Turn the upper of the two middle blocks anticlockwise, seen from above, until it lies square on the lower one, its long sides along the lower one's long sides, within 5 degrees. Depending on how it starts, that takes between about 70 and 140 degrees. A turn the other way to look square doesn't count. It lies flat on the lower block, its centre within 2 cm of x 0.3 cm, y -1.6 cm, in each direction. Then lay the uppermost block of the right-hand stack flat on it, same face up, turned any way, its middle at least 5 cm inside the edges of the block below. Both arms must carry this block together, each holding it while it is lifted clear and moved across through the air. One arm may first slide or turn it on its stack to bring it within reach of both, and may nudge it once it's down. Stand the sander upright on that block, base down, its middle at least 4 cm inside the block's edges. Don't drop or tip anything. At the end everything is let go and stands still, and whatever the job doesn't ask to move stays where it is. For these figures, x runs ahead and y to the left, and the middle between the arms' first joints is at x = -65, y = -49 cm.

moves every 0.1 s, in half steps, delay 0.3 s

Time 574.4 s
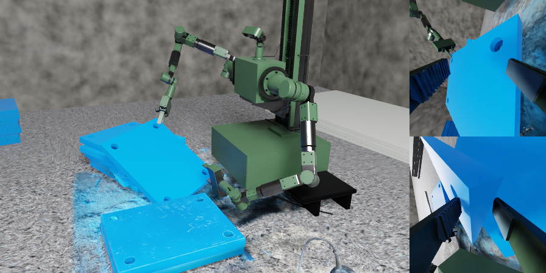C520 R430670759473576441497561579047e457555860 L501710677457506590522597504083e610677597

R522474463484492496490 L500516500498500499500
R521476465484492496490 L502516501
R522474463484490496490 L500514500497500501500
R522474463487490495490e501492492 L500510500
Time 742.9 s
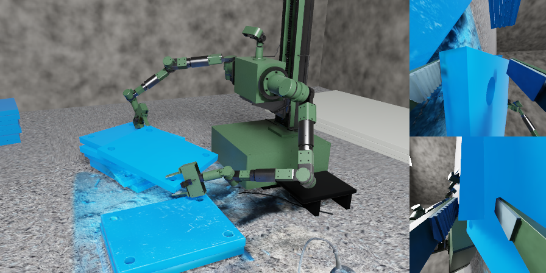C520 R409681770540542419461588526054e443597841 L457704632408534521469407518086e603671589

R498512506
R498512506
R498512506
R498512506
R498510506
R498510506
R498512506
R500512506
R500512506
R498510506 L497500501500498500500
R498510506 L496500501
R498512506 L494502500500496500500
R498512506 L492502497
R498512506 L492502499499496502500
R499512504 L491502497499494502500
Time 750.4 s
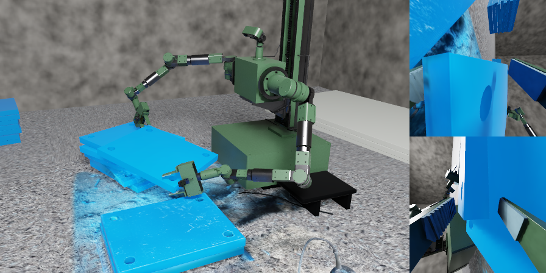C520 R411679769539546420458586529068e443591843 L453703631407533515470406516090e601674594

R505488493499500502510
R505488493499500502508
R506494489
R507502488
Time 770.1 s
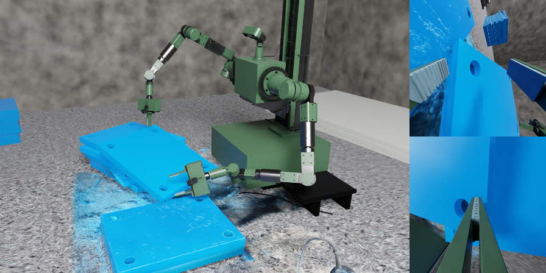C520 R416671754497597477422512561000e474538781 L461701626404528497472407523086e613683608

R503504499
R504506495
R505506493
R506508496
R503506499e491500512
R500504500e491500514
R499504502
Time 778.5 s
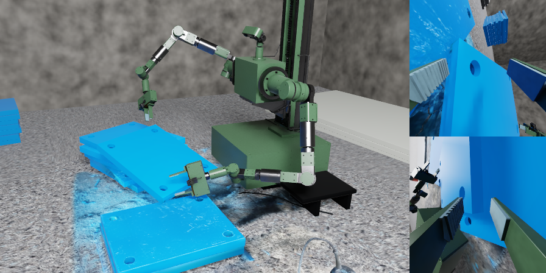C520 R415665769516575436439558553048e454547835 L461701626404528497472407523086e613683608

R508506501478506485515
R508506501480508486512
R508504501480508486515
R508504501478506485511
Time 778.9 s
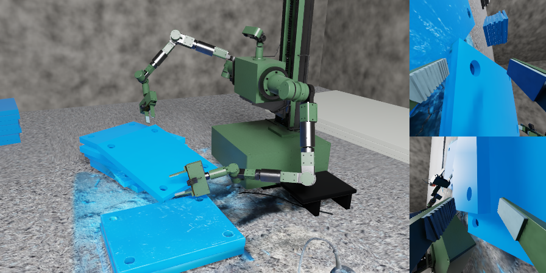C520 R417666770521562425447572545071e451556843 L461701626404528497472407523086e613683608

R506510500481504487500
R503516499487504489500
R501518496486504491500
R502518494486504491500
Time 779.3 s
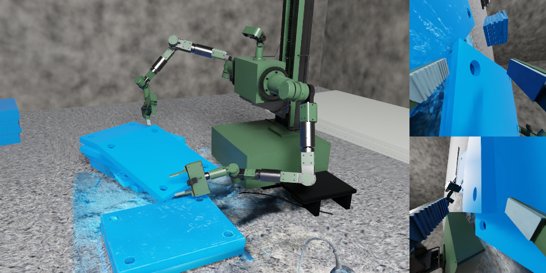C520 R418667770523548416457583536086e449565850 L461701626404528497472407523086e613683608

R505516487494502493500
R507512481
R505506487
R503504486
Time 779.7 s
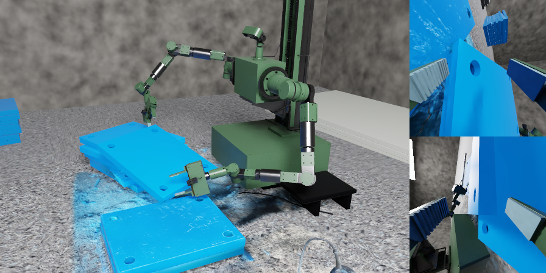C520 R419671769524540411463588530086e447573852 L461701626404528497472407523086e613683608

R504506484
R506508485
R505506487
R503506486
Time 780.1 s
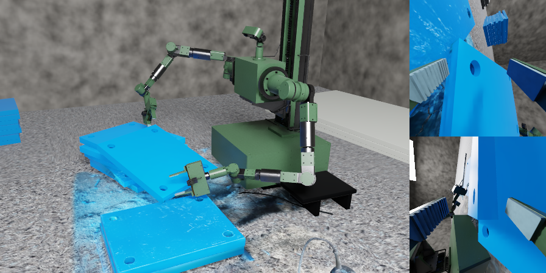C520 R419671765523540411463588530086e447574850 L461701626404528497472407523086e613683608

R503506486
R502506488
R502504490
R503504491
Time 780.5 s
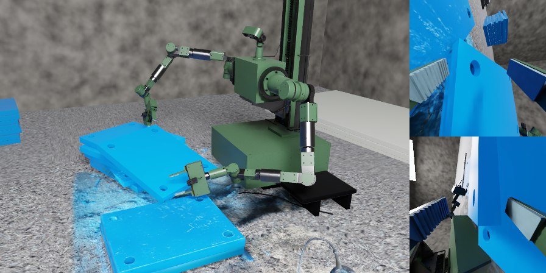C520 R420673763523540411463588530086e446575849 L461701626404528497472407523086e613683608

R503504492
R503504492
R503502492
R503502492
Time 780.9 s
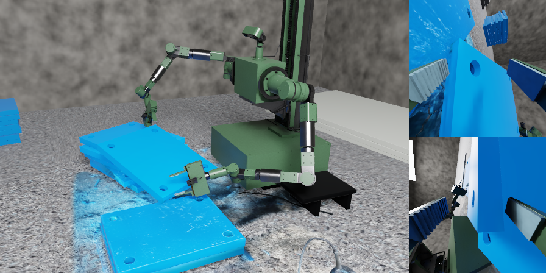C520 R420674761523540411463588530086e446576848 L461701626404528497472407523086e613683608

R501504492
R501504492
R503504492
R503504492
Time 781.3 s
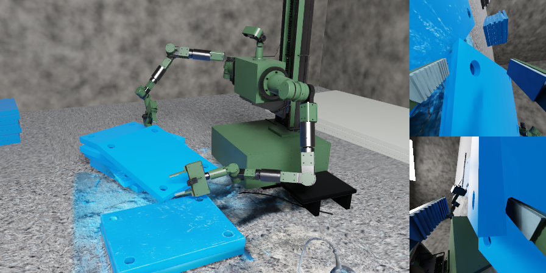C520 R421674759523540411463588530086e445576847 L461701626404528497472407523086e613683608

R503504492
R503502492
R500502494
hold
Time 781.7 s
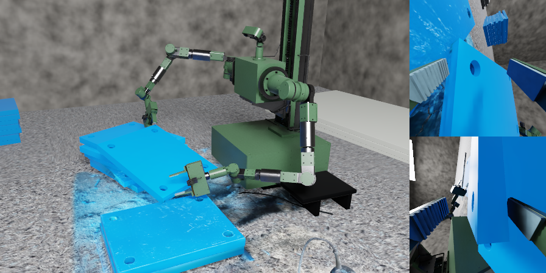C520 R421675758523540411463588530086e445577846 L461701626404528497472407523086e613683608

hold
hold
hold
R504498495
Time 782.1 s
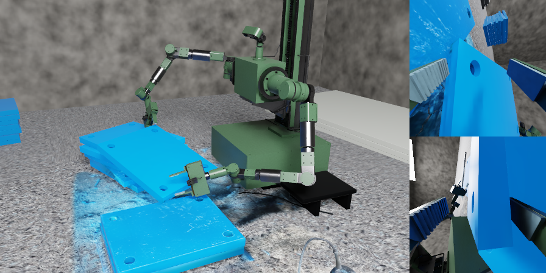C520 R422675757524540411463588530086e445577846 L461701626404528497472407523086e613683608

R507498492
R507496492
R505496491
R502500494497500501490
R498504499497500501490
R497506501500500500483
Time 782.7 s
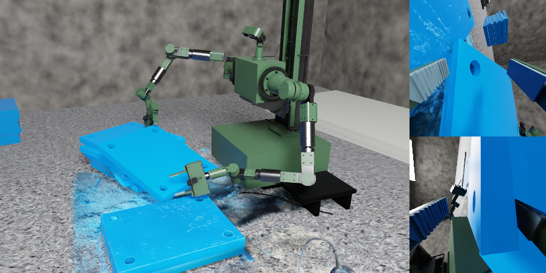C520 R423675756523540412463588530086e445577845 L461701626404528497472407523086e613683608

R497508501500500500486
R497508503500500500493
R497506501500500500485
R497506501500500500486
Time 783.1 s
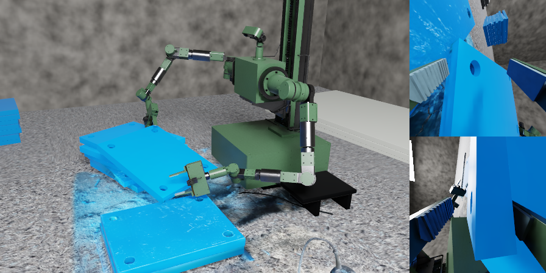C520 R422677756523540411463588530067e445578845 L461701626404528497472407523086e613683608

R499506502500500500493
R499504502
R497504501498500499484
R496504501498500499484
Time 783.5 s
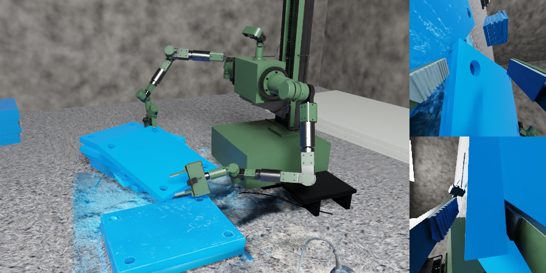C520 R422679756523541411463588531055e444579845 L461701626404528497472407523086e613683608

R498502499500500500492
R498496499497500501472
R496492499497500501472
R497490497497500501460
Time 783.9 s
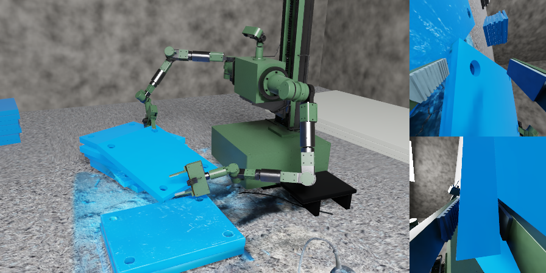C520 R421680757523540411463588531043e444581845 L461701626404528497472407523086e613683608

R498490495497500501460
R497492497497500501460
R499494497
R499494497
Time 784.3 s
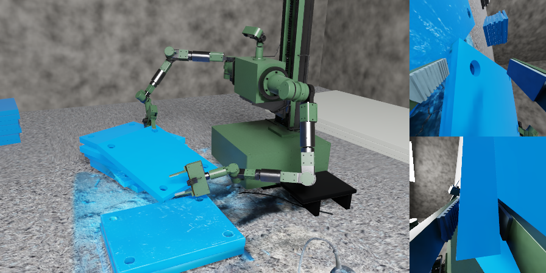C520 R421680757523540411463588530043e444581845 L461701626404528497472407523086e613683608

R499492497
R499494496
R499496496
R499496497
R498496499
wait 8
R499496497
R497496497
R495496496
R493494495
R491494495
R491496495
R491496497
R489496496501500498490
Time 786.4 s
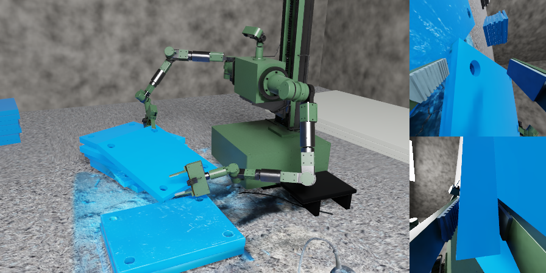C520 R420679756523540411463588530043e444581845 L461701626404528497472407523086e613683608

R489496496
R491496497500498500490
R494498498
R494498498
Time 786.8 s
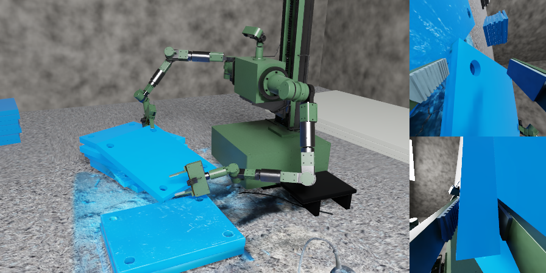C520 R418679756523540411462588530043e444581844 L461701626404528497472407523086e613683608

R492496497
R495496496
R493498495
R491498497501498498490
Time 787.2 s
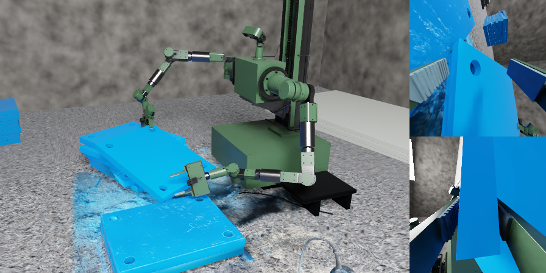C520 R418678756524540412462588530043e444582843 L461701626404528497472407523086e613683608

R492496497
R494496498
R492498497
R495498496
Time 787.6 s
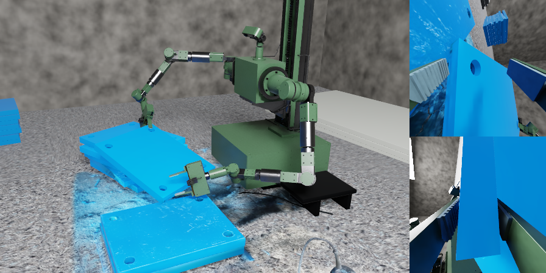C520 R416678755525540412462588529043e443582841 L461701626404528497472407523086e613683608

R495498496
R491496497
R492496497
R496498499
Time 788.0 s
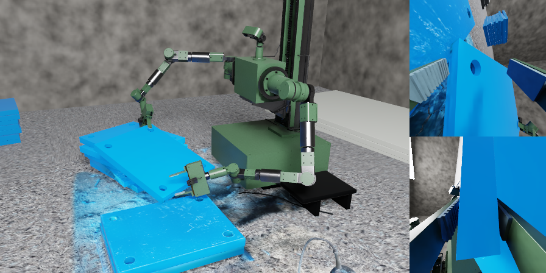C520 R415678755525540412462588529043e443583840 L461701626404528497472407523086e613683608

hold
hold
hold
hold
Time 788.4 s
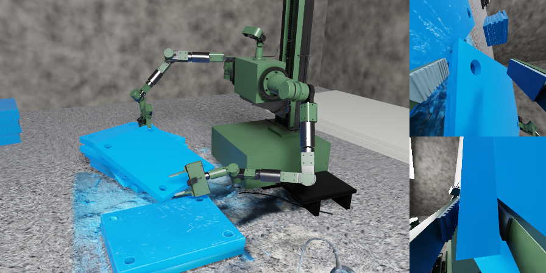C520 R415678755525540412462588529043e443583840 L461701626404528497472407523086e613683608

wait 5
R497498497501498498490
R492496497
R491496497
R491496497
R491496497
R491496495501498498490
R493498495
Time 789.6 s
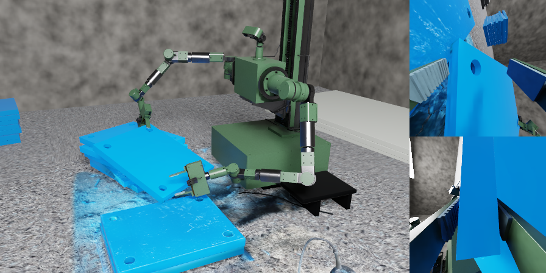C520 R413678754527541413462588529043e443584838 L461701626404528497472407523086e613683608

R492498497
R492498497
R495498496
R495498496
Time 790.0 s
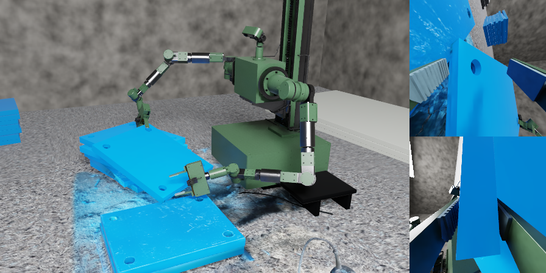C520 R412677754528541413462588529043e443584837 L461701626404528497472407523086e613683608

R492496497
R492496497
R492498497501498498490
R491498497
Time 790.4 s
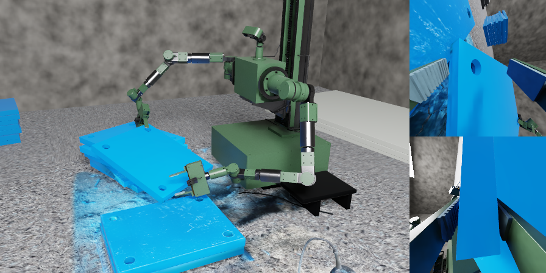C520 R411677754528541413462588529043e442585836 L461701626404528497472407523086e613683608

R495498496
R495498496
R492496497
R494496498
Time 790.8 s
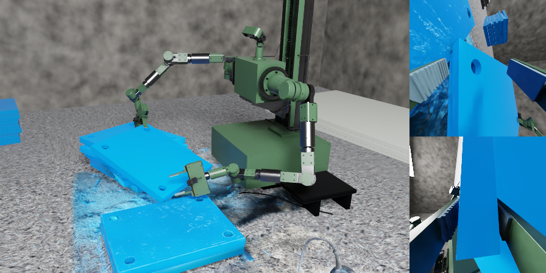C520 R410677753529541414462588529043e442586835 L461701626404528497472407523086e613683608

R496498499
hold
hold
hold
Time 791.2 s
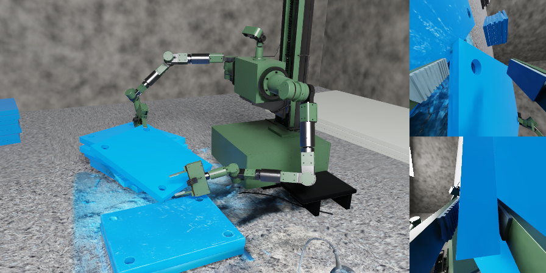C520 R409677753529541414462588529043e442587834 L461701626404528497472407523086e613683608

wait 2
R499498497
R499498497
R496498499
R496496499
R499498497
hold
R500502500501498498490
R503506503
R505510504503498499490
R505512504
R506506502502498501514
R504502501500500500511
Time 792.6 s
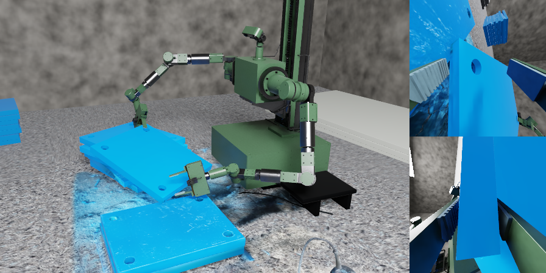C520 R409677753530541414463588529043e442587834 L461701626404528497472407523086e613683608

R500500500500500500508
R499506502
R497504508507500505500
R495500513513500511500
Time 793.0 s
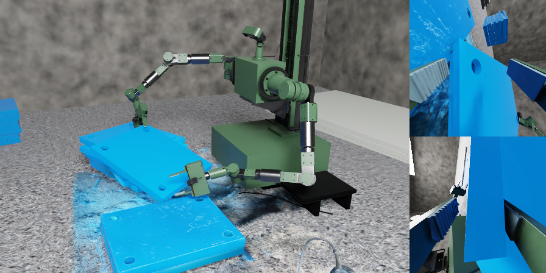C520 R409676752531540414461588528055e442586834 L461701626404528497472407523086e613683608

R493494512514498514500
R491494512512498513500
R495498509507498509500
R495498507505498508500
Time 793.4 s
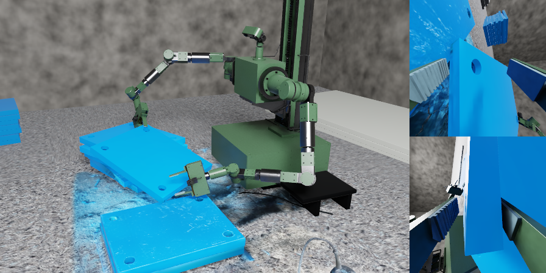C520 R408676754528548417456583533055e443582834 L461701626404528497472407523086e613683608

R495498509507500509500
R495498509508500507500
R494498511509498510500
R494496511512498513500
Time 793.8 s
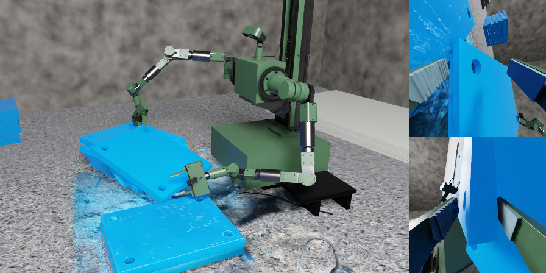C520 R407675755526553419450579536055e443577833 L461701626404528497472407523086e613683608

R492496510510498512500
R493496508507500509500
R495500509508500507500
R497500509506500507500
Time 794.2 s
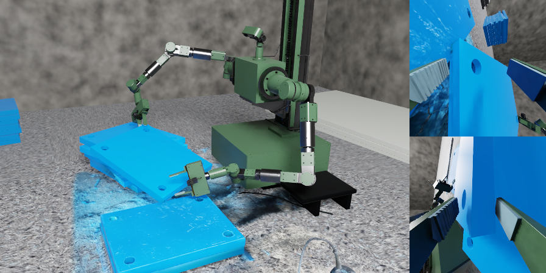C520 R406674757523561424443572540055e445570833 L461701626404528497472407523086e613683608

R497500508506498507494
R495500509508498507494
R495498509507500509500
R495500507506500507500
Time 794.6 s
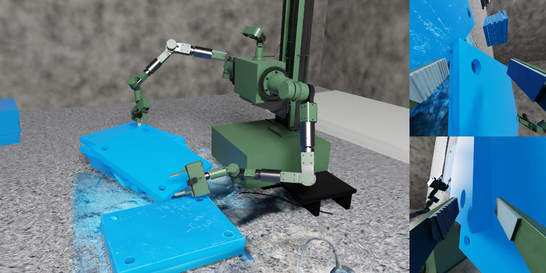C520 R406673759520565426439567543052e446566832 L461701626404528497472407523086e613683608

R497500503
hold
R499504502
R499504502
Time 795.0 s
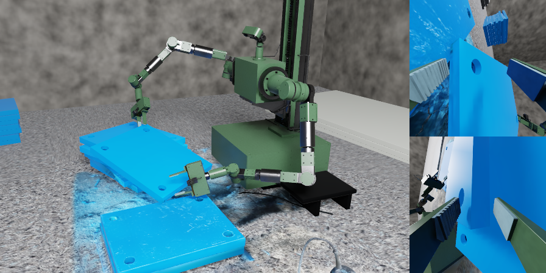C520 R405672759518568429436563544050e447563831 L461701626404528497472407523086e613683608

R499504502
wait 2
R499504502
R500506500
R500508500
R500508500
R502506501
R501506503
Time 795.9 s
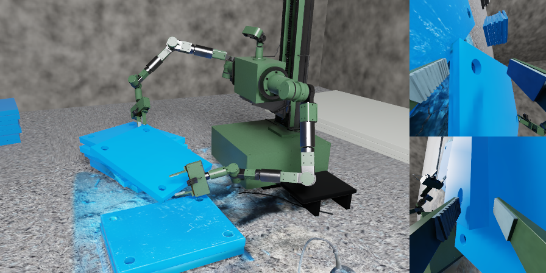C520 R405673760518569429436563545050e447563831 L461701626404528497472407523086e613683608

R501506504
R501504504
R501504503
R499504502
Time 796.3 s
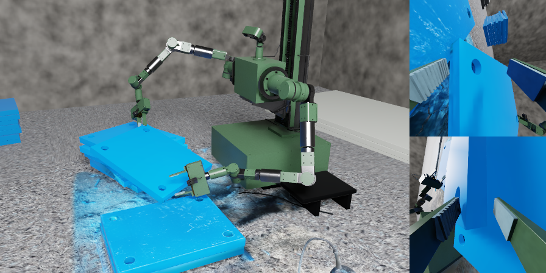C520 R405674760518569430436562545050e447564831 L461701626404528497472407523086e613683608

R499504504
R501506504
R501506503
R499506504
R499506504
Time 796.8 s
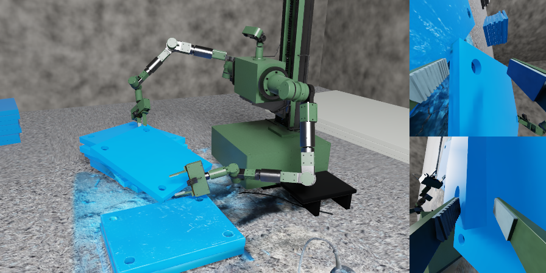C520 R405675760518568429436563544050e446564831 L461701626404528497472407523086e613683608

R501506504
R501508504
R499508504
R499508504
R498510506
R496510505
R497510503
R498510506501500503506
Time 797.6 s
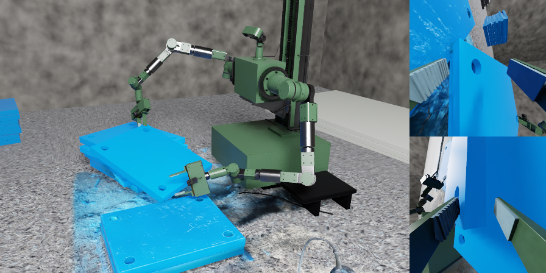C520 R405675760518567428437564544052e446565832 L461701626404528497472407523086e613683608

R498512506
R496512505
R496510505
R498510506
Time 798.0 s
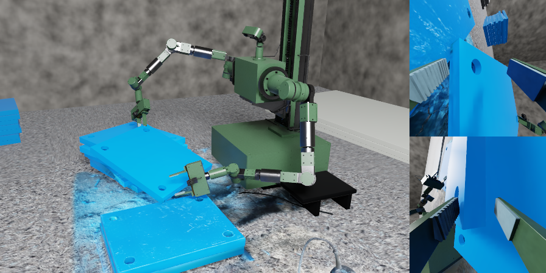C520 R405675760518567428437564544053e446566832 L461701626404528497472407523086e613683609

R498510506
R497510503
R497510503
R498510506
R498510506
R496510505
R496510505
R496510505
R498510506
R498510506
R496512505
R496512505
R496514505
R495516507
R495516507
R496518505
R496518505
R496520505
R496520505
R494520504
R496518505
R496520505
R496520505
R496520505
R496520505
R496520505
R496518505
R496518505
R496518505
R496518505
R496518505
R496518505 L507504511
R497516503 L511506521498498499500
R497514503 L513506524
R496514505 L513506524499498497500
R496512505 L513508524
R497512503 L514506524501498498500
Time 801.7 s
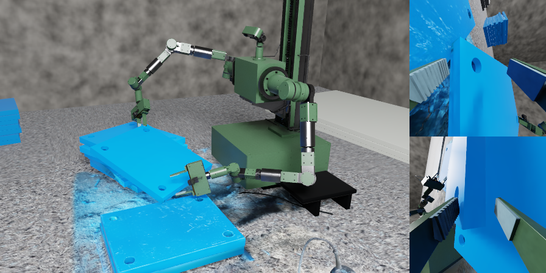C520 R405675760518567428438565544053e446566832 L463702628404528495472407523086e614684611

R498512506 L514506524501498498500
R498510506 L511506521499498497500
R496510505 L511506521
R498510506 L513506524499498497500
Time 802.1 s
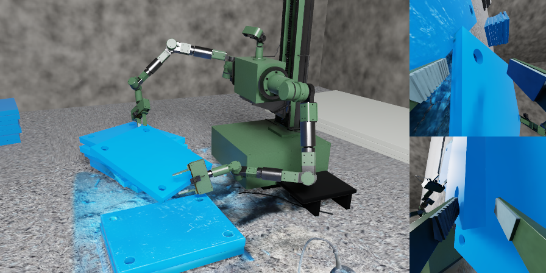C520 R405675760518567428438565544053e446566832 L465703633405529494470407523086e615686615

R498510506 L514508524
R496510505 L514508524501498498500
R496510505 L514508524501496496500
R498510506 L510504521
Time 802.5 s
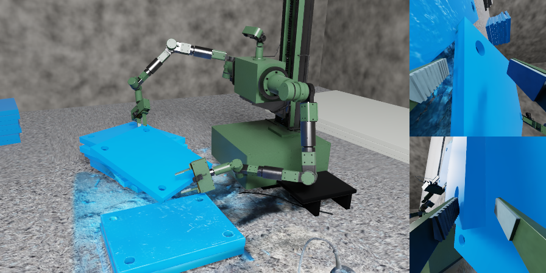C520 R405675760518567428438565544053e446566832 L468704638405531493468408524086e617687618

R498510506e498504499 L505502510e498498495
R496508505e498504499 Le492492476
R498510506e498504499 Le489490471
R498510506 L505502508498500499500
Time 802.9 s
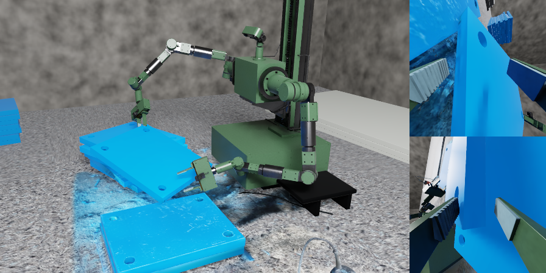C520 R405675760518567428438565544053e446566832 L470706643406533491466408522086e618688621

R496508505e498504499 L504502508e495498492
R496508505e498504499 L501500503e490494479
R498510506e498504499 Le487490472
R498510506e498504499 Le485490471
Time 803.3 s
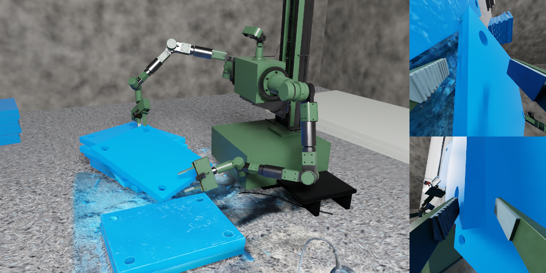C520 R405675760518567428438565544053e446566832 L471706643406533491466409523086e617687617

R498508506e498504499 Le485490471
R496508505 L504502508498498499500
R496508505e498504499 L505502508e490494486
R498510506e498504499 L502500505e483488470
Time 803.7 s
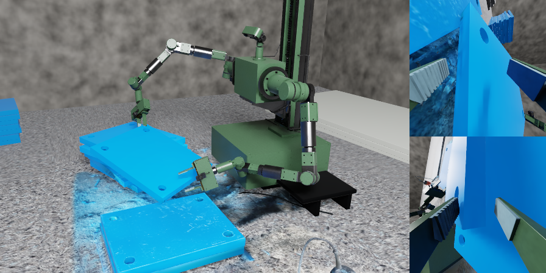C520 R405675760518567428438565544053e446566832 L471706643406533491466409523086e614685613

R498510506e498504499 Le481484463
R498508506e498504499 Le481484463
R498508506e498504499 Le481482465
R496508505 L504502506
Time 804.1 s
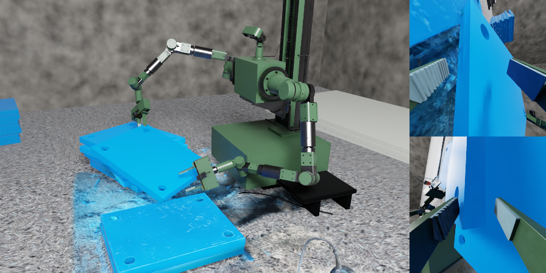C520 R405675760518567428438565544053e446566832 L472706645406534490465409523086e612684610

R496510505e498504499 L506504507e486490480
R498510506e498504499 L504502501e479484471
R498508506e498504499 Le476482466
R496508505e498504499 Le474482467
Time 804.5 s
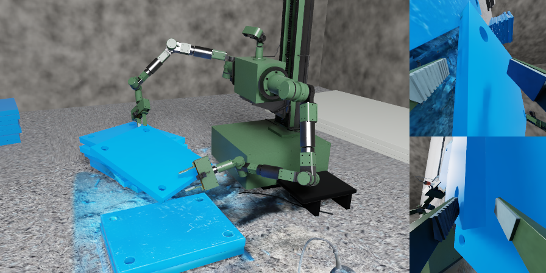C520 R405675760518567428438565544053e446566832 L472707646406534490465409523086e609682605

R498510506 L504504506
R498510506e498504499 L505504504e481490482
R496510505e498504499 L504504501e475484474
R498508506e498504499 Le471480468
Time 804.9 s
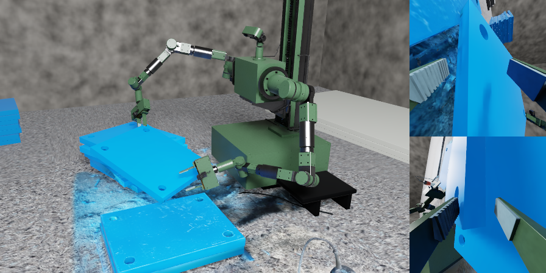C520 R405675760518567428438565544053e446566832 L472706646406533490465409523086e607680602

R498510506e498504499 Le471480470
R496508505 L505502504499498497500
R496508505e498504499 L506502502e480490486
R498508506e498504499 L504502499e475482476
